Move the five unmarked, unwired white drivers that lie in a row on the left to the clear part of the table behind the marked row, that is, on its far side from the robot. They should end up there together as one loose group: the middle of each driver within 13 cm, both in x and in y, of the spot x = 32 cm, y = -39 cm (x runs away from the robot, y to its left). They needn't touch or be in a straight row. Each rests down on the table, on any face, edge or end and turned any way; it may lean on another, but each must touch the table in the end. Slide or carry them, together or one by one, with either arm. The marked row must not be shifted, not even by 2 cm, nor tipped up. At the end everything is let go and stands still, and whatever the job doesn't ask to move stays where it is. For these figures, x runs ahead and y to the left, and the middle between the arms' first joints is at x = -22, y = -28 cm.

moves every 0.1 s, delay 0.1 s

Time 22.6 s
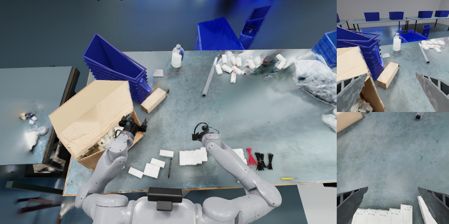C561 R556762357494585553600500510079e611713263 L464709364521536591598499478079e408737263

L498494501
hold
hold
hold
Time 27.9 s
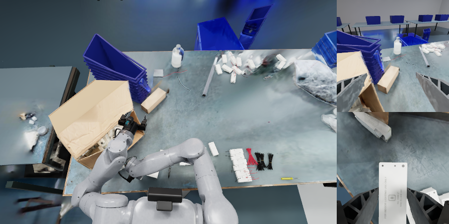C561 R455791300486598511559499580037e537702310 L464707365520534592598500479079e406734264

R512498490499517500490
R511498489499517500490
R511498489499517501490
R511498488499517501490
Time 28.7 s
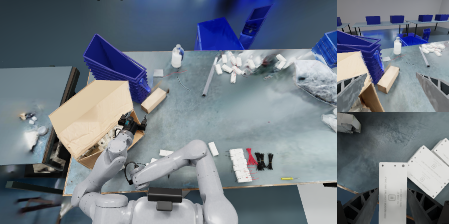C561 R465789293493599516592500539037e541706310 L464707365520534592598500479079e406734264

R512497491500517500490
R512498489499517500490e498493502
R511498489499517501490e496488503
R510496494501514500490
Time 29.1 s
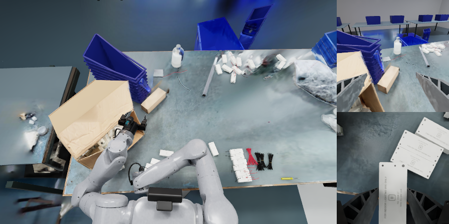C561 R470788289498599517599500513037e540704310 L464707365520534592598500479079e406734264

R509497494501512500490
R507498494500510500490e495491502
R503500494499505500490e494489502
R502498499501504500490
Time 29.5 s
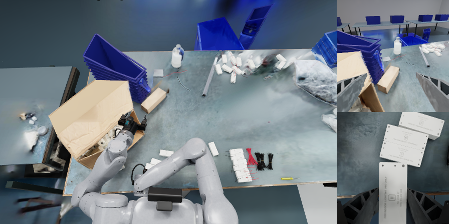C561 R473788286500599517600500499037e539701311 L464707365520534592598500479079e406734264

R503498498501506500490
R504499496500506500490
R504499495500506501490
R505499494500507501490
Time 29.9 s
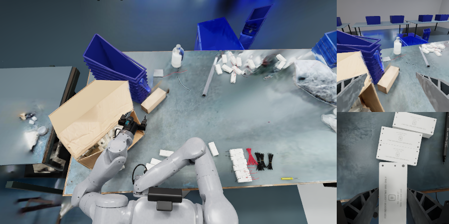C561 R474787286502598518600500490037e538700311 L464707365520534592598500479079e406734264

R504500496499505500490
R501500498e499497501
Re498496501
hold
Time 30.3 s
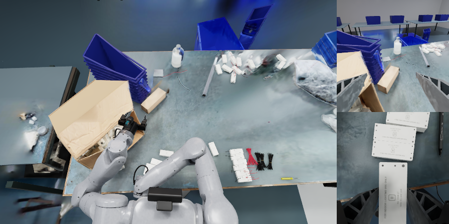C561 R475787285502599517599500486037e539701311 L464707365520534592598500479079e406734264

hold
hold
R500514500
R500528499
R501535497
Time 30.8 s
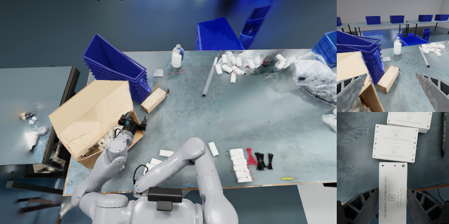C561 R475792285502598518599500486037e538703310 L464707365520534592598500479079e406734264

R500534496
R501527499
R501520501
R501510508
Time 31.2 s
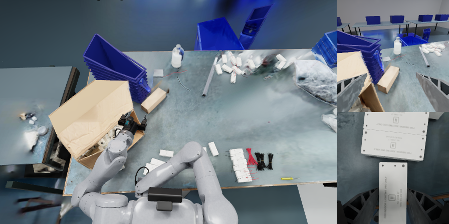C561 R475803286502598517599500486037e538708308 L464707365520534592598500479079e406734264

R502504513
R502501517
R503500520501500500490
R503499523
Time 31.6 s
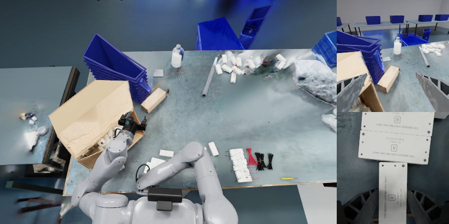C561 R476805291502598517599500487037e540708309 L464707365520534592598500479079e406734264

R503499524500502500490
R504500526500506500490e514503501
R504500527501509500490e514506499
R505501526500514500490
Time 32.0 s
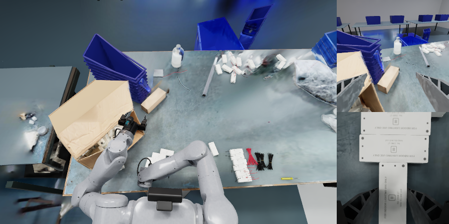C561 R477804301504598518598500481037e544708309 L464707365520534592598500479079e406734264

R506501527500518500490
R508501530500518500490
R509501532499517500490
R511500534500515500490
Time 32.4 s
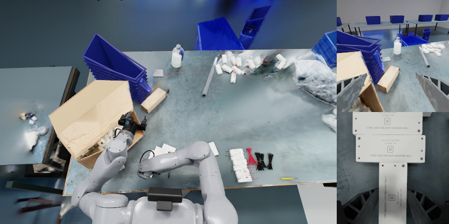C561 R480804313508598516591500458037e547710309 L464707365520534592598500479079e406734264

R513500534500513500490
R515501533500511500490e514507497
R516501534500510500490e515507497
R518502530499508500490
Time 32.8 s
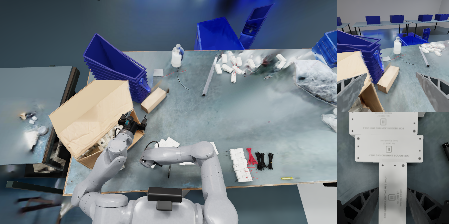C561 R486804326510598515583500444037e551710309 L464707365520534592598500479079e406734264

R518501531500507500490
R519500532500506500490
R520499533501505500490
R521499533501504500490
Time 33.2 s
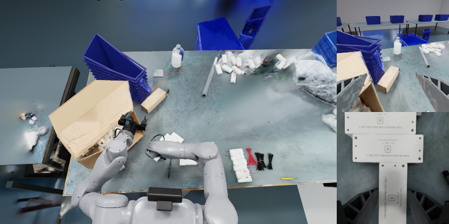C561 R493804338511598514579500438037e555711308 L464707365520534592598500479079e406734264

R522500532e511504498
R523499532e511504497
R524502528499503500490
R524502527
